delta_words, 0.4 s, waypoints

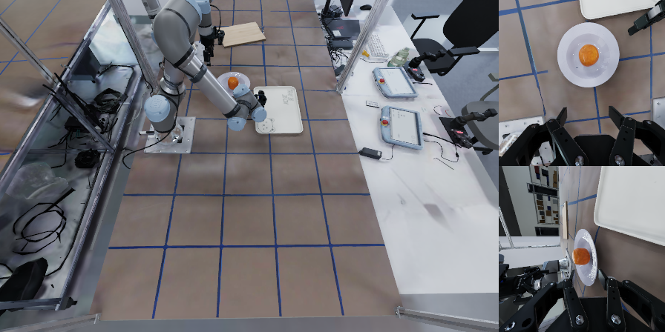R -39 921 994, -33 37 87, 13 93 -35, 50. L -215 833 1159, 0 100 0, -12 0 -99, 81. Camera 1005, 1 88 48, 100 -2 0

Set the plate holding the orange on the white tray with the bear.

R left 1 down 1 tipaway 0 close 1 L left 28 up 4 away 8 cw 1 open 1
